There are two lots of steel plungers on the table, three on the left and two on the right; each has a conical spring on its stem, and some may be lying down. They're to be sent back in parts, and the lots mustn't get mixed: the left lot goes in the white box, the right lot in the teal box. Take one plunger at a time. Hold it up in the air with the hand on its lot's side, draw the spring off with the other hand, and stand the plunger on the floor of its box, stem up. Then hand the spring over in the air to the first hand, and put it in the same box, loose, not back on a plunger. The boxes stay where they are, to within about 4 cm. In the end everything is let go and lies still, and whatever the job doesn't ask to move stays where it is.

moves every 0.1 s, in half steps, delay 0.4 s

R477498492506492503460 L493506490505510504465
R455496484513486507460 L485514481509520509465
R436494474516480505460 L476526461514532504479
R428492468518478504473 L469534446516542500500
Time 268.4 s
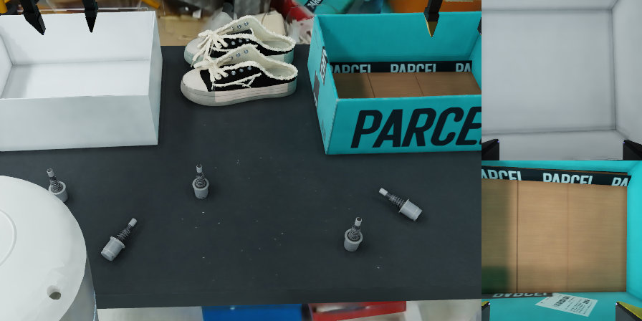C549 R600638453502600500600498502084e647565337 L423639453504600503600496503085e372569334

R403490459525470505485 L455546429520550496500
R387490452529466507495 L450550420523558492500
R374488443530462509500 L445556411522560486500
R369488443531460511500 L443556412520560482500
R368488442530460513500 L444556414518558479500
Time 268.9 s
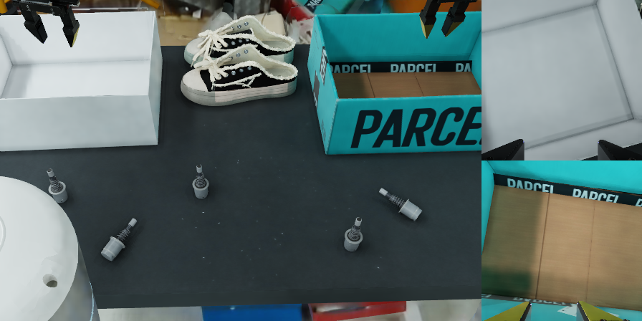C549 R585636449497599517598500519025e651570330 L417644446504598517595501468051e366576319

R369490439529462516500 L444554417515558478500
R372492440528462519500 L443552420514558476500
R371494438527462520500 L438552424511556474500
R372494440523462522500 L439558426505554472500
R370494441521462523500 L442560431504554473500
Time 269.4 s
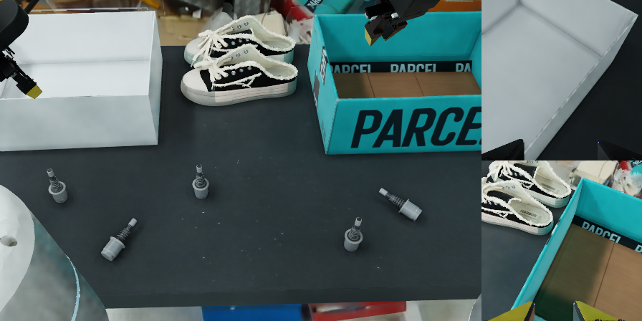C549 R554632438477589540587499550025e655584323 L405656427533591525557502418051e361598289

R371494443521462525500 L471568450502540478500
R368496442519462526500 L495578466499528485500
R370496441515462528500 L521562480497516490500
R368496442513462529500 L524542494495504496500
R374498443510464531500 L513520500
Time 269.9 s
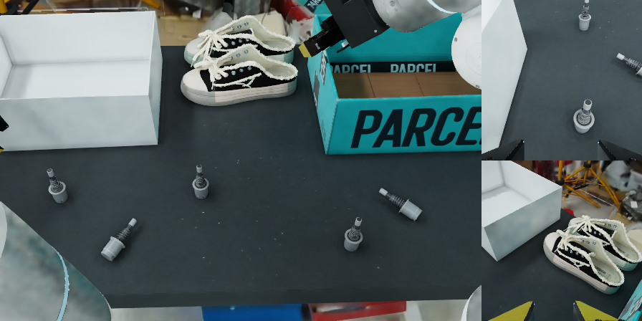C549 R523628426447570547565498576025e653606322 L394670409561579506508502400051e364610280

R377500446507464530500 L505508502
R402504458503472523500
R423506467502478517500
R437502473501482515500
R441500475501484515500
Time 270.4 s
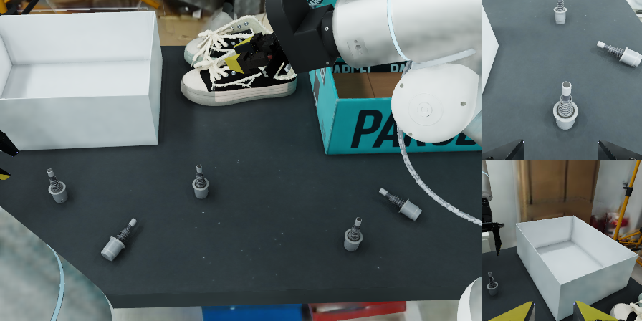C549 R492623413418546533537498593025e643630327 L398679406564577500500500400051e365614281

R465502485500490509500
R485506494
R497504499
hold
hold
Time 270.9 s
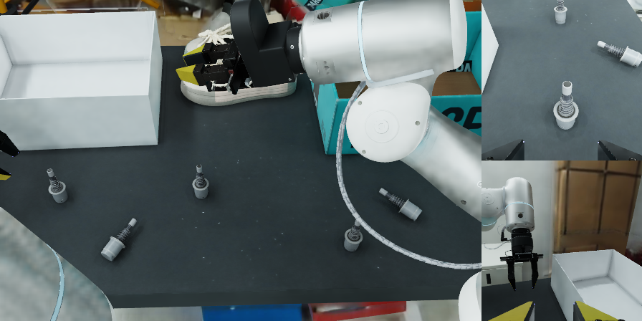C549 R477623407408534521522499597025e633643331 L398679406564577500500500400051e365615281

L511510499
L523520497
L548540492
L565552490
L568556486
L563552486
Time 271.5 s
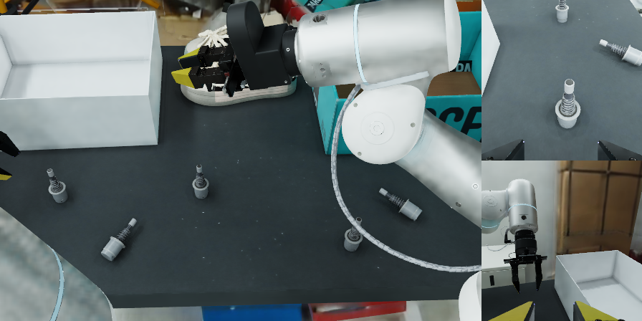C549 R477623407408534521522500597025e632644331 L399681406564577501501500400051e365616281

L544538492
L533528494
L514512497
L506502499
hold
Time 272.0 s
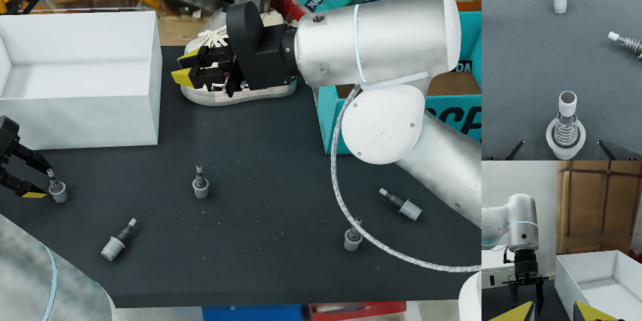C549 R477623407408534521522500597025e632644331 L413694405564577500501500400051e368623280

hold
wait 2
L502498499502500499460
L502498499502500499460
L502498499500500500463
L500500500500500500469
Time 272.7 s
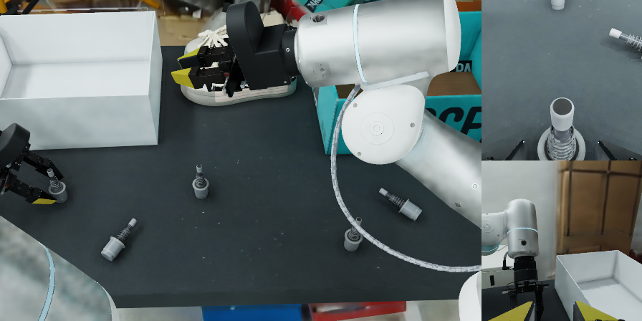C549 R477623407408534521522500597025e632644331 L414696405564577500501499400051e368625280

L500500500500500500469
L500500500500500500469
L500482500
L500466500
L496434502
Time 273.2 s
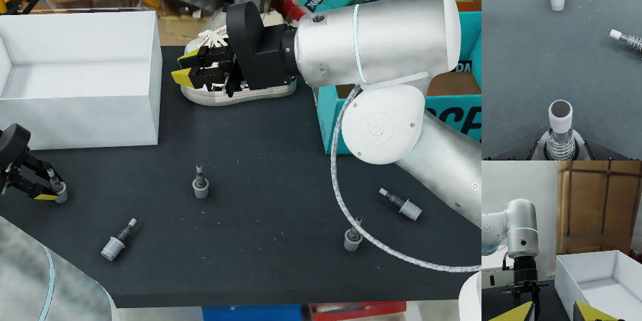C549 R477623407408534521522500597025e632644331 L415695405564576500501500400031e368624280

L496412502
L505386504
L514372504502504499490
L541376508503508494490
L563384511503508489490
L595406508501512486490
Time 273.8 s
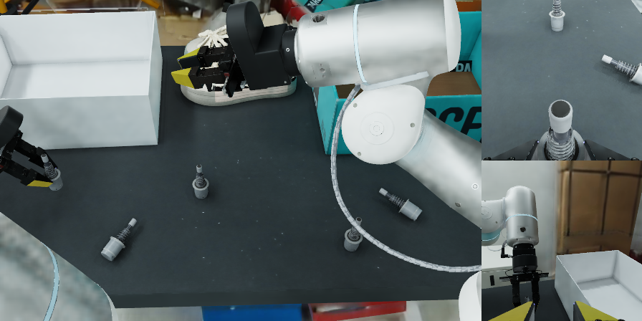C549 R477623407408534521522500597025e632644331 L415679404565576500501498400031e366619280

L609422509502514483490
L621434509501516481490
L626440509500516479490
L626440509500518479490
L625442507497518479490
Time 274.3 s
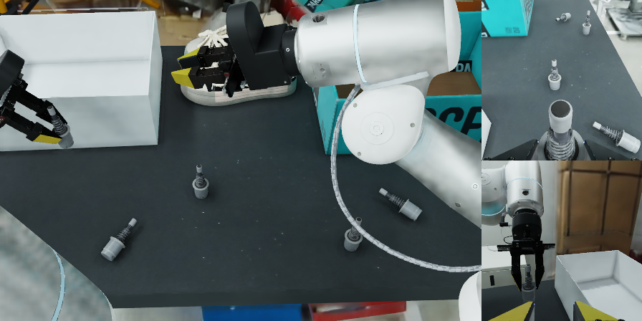C549 R477623407408534521522500597025e632644331 L432653406572569496494499400031e365615286

L609450507498514483490
L593460504499512485490
L567470502499508489490
L547480502498506492490
L523490501
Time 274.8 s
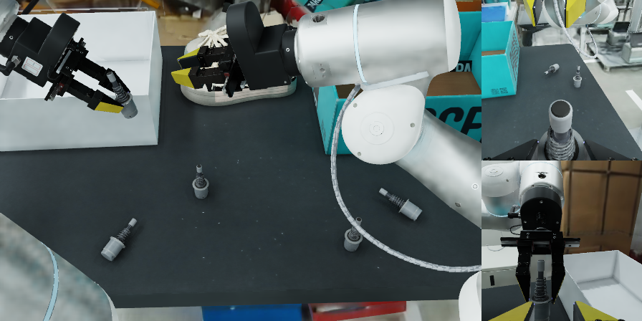C549 R476623407408534521522500597025e632644331 L460639408582555485482500402031e367622300

L510498501
hold
hold
hold
hold
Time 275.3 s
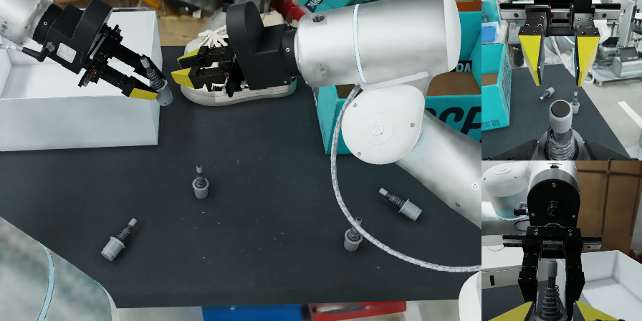C549 R476623407408534521522500597025e631644332 L470634408584550481478500402031e369625307

hold
R488502502
R475506504
R458510507
R448516510
R456516508
R469514506
R484508504
R494504501
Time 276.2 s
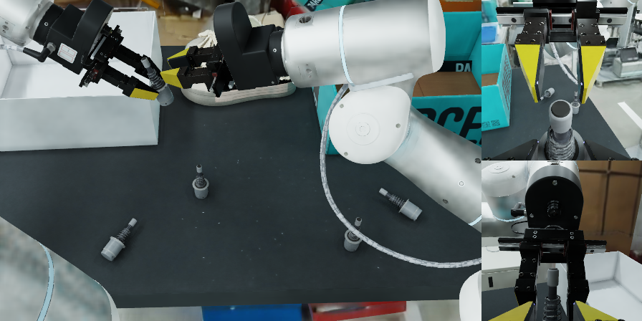C549 R470625408408533521523500597025e628645336 L470634408585550481478500402031e369625307

hold
hold
hold
R501500502500500500495
R501500502500500500495
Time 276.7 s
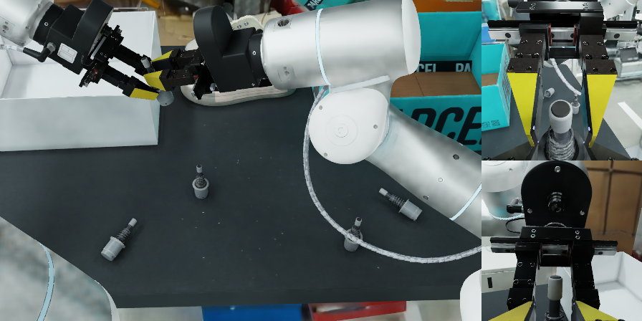C549 R466626409408534521522500598025e625646340 L470634408585550481478500402031e369625307

R501498502500500500494
R500498500500500500494
R500496500500500500494
R498492501500500500494
R498490501500500500495
R498488501500500500495
R498488501500500500495
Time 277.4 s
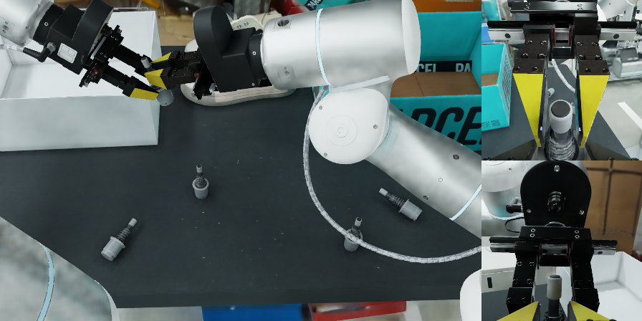C549 R466626409408534521522500597016e624646340 L470634408585550481478500402031e369625307

R496488502502500499507
R494482501
R494476501
R490464503
R488458502
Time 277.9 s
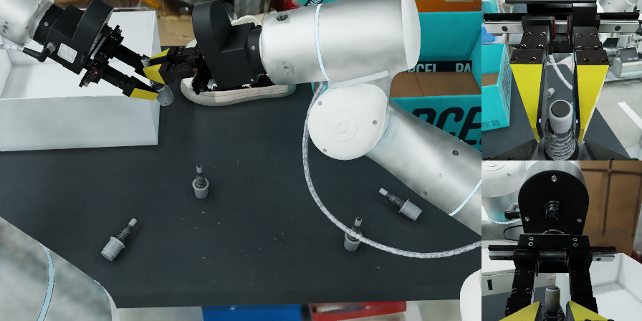C549 R465624409408534521523500597015e624645342 L470634408585550481478500402031e369625307

R486454503
R488454502
R496464502
R506474499
R522478495
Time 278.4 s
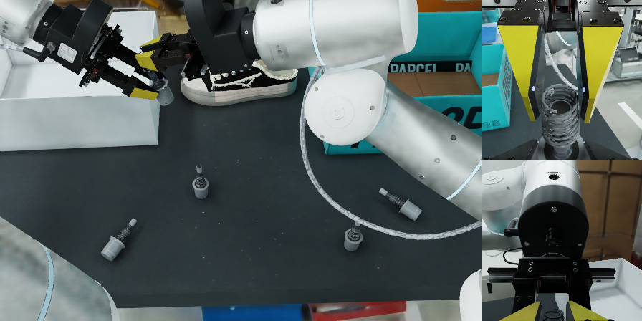C549 R462617410408534521523501597015e623643346 L470634408585550481478500402031e369625307

R535478493
R534482495
R527486495
R513492495
R505496497
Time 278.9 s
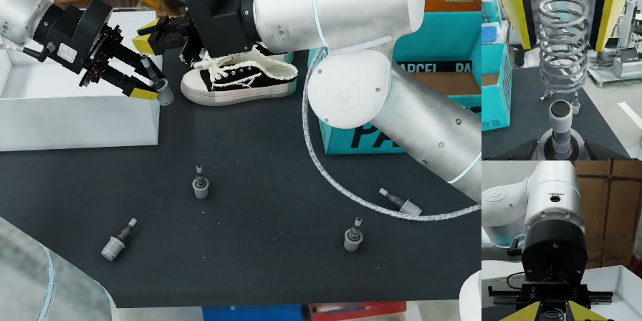C549 R465610409408534521522500598015e624640348 L470634408585550481478500402031e369625307

hold
hold
hold
L490502515502502504490
L480506531501502506490
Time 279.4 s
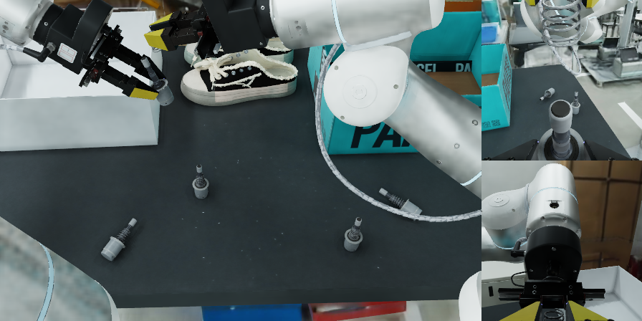C549 R468609409408534521522500597015e626639345 L470634408585550481478500402031e369624309

L464510563502502512490
L451514586504502516490
L439516610506502519490
L431518624507504521490
L427520630507504521490
L428520632505502522490
L433542623504500520490
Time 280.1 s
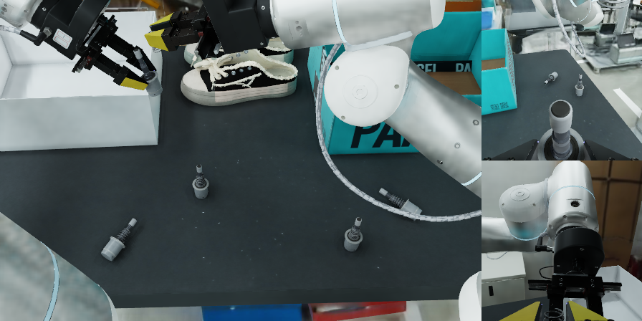C549 R468609409408534521522500597015e626639345 L462639422578559479474500404031e370616320

L438560616505502518490
L453594585502500512490
L466618559500498509490
L482636526
L489642508
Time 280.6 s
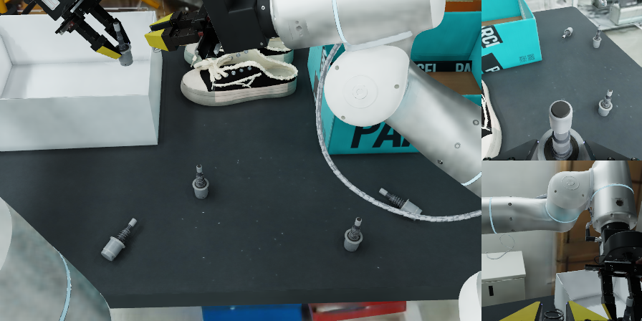C549 R468609409408534521522500597015e626639345 L445648451564574479468502405031e376604341

L495632498
L496618497
L497588499
L497564499
L496540502
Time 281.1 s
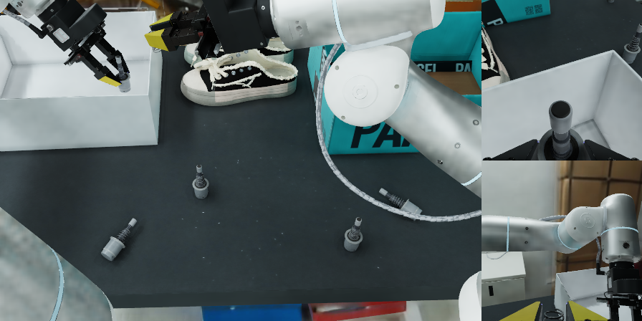C549 R468609409408534521522500597015e626639345 L441679458562576480468501405031e383611349

L498528501
L498516501
L498506501
hold
hold
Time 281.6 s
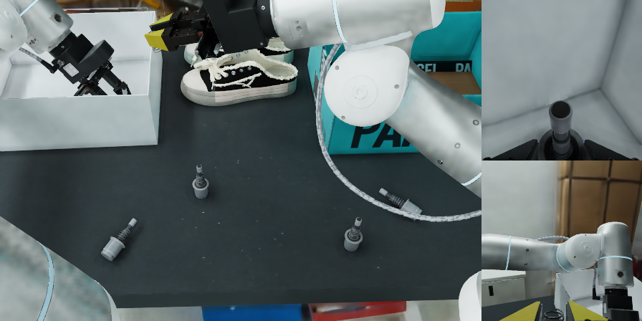C549 R468609409408534521522500597015e626639345 L441694458562576480468500405031e385618349

hold
L498500501501500502514
L498500501501500502513
L498500501500500500511
hold
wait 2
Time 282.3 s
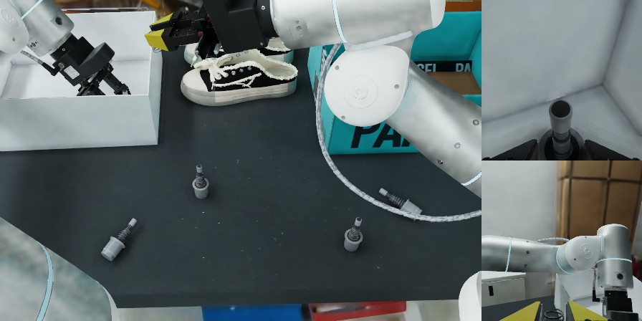C549 R468609409408534521522500597015e626639345 L441695459561576480469501405042e386618349

L502482499
L502466499
L501432502
L501408502
L500380504
L502366504
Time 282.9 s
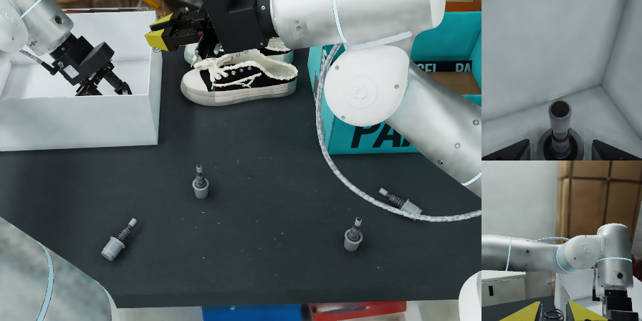C549 R468609409408534521522500597015e626639345 L441692458561576480469500405043e385616349

L505358497503500496500
L509358488501500493500
L513366466497498481500
L517374448495496473500
L519396422492496464500
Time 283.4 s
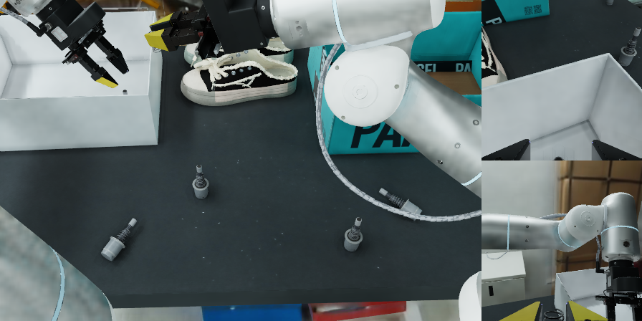C549 R468609409408534521522500597015e626639345 L441665457562576479469499405043e381607347

L526408406491494457500
L530424395489494454500
L532426387489496451500
L533430384489496451500
L536430385489494451500
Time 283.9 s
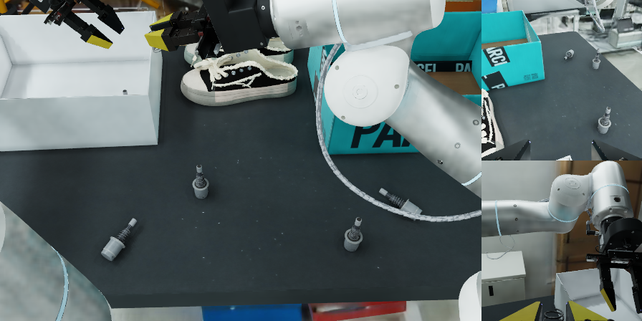C549 R468609409408534521522500597015e626639345 L448635443580555477473499404043e376611337

L541444400492496461500
L546458413496498468500
L546474443499500482500
L542492464501502493500
L524496485
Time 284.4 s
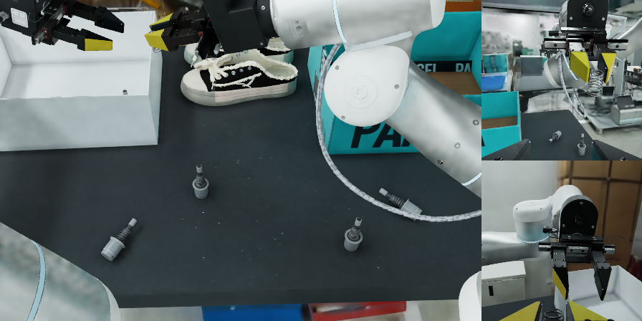C549 R468609409408534521522500597015e626639345 L456617418596515478478499402043e376634316

L510500493
hold
hold
L512502498500498500491
L524504494500498500491
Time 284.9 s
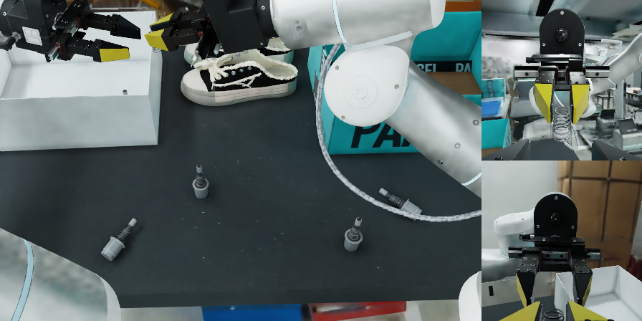C549 R468609409408534521522500597015e626639345 L463614410597507477477500403043e379644308

L540504485500502500494
L549504485
L542502486
L535500488
L519500492
L509500495
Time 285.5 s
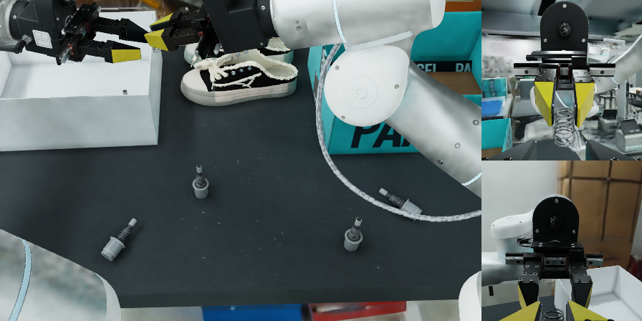C549 R468609409408534521522500597015e626639345 L469615409597508479479500402034e381646307

hold
hold
hold
L502498499500500500466
L500498500500500500466
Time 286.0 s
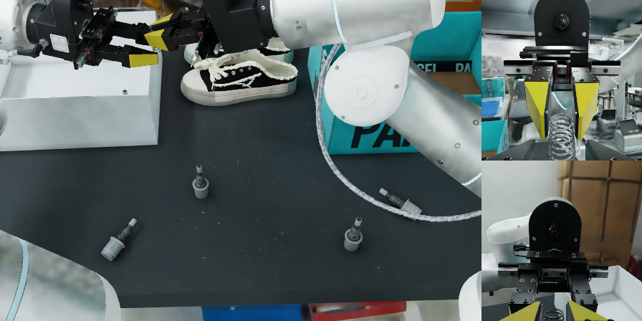C549 R468609409408534521522500597015e626639345 L473615408597507478478500403034e382647307

L500500500500500500480
L500500500500500500482
L500500500500500500482
L500500500500500500482
hold
hold
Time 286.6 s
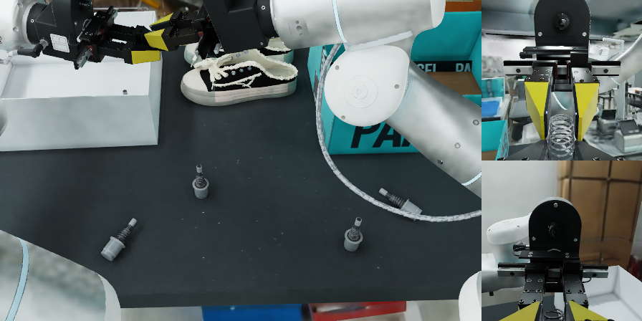C549 R468609409408534521522500597015e626639345 L473615408597507478478500403019e382647307

hold
hold
R500500500500500500514
R500500500500500500510
R500500500500500500505
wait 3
L482498505
L466498509
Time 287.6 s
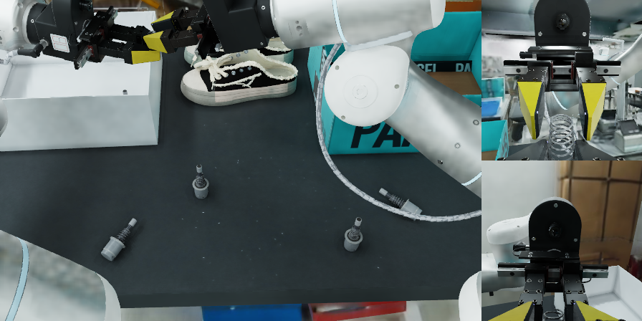C549 R468609409408534521522500597025e626639345 L473615408597507478478500403019e381646308

L441508539501496511490
L424516562504492520490
L420528591508488536490
L424538612510486547490
L426540620509486550490
L431540620507486551490
L429542620505486552490
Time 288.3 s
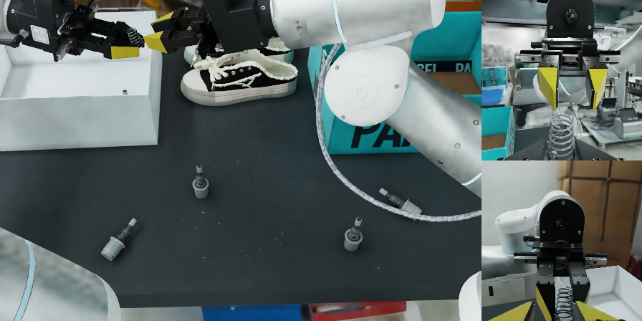C549 R468609409408534521522500597025e626639345 L461620417596522481481500402019e377636313

L430538618505486552490
L431540620504486550490
L431542617503486551490
L435548615502488554490
L437554611500488555490
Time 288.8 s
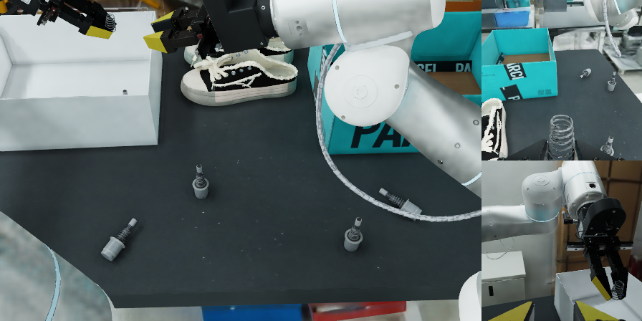C549 R468609409408534521522500597025e626639345 L443632445576565494492500400019e372611329

L448576597497490558490
L452596583497490561490
L470620553496494559490
L483632527494498556490
L492642507493500545490
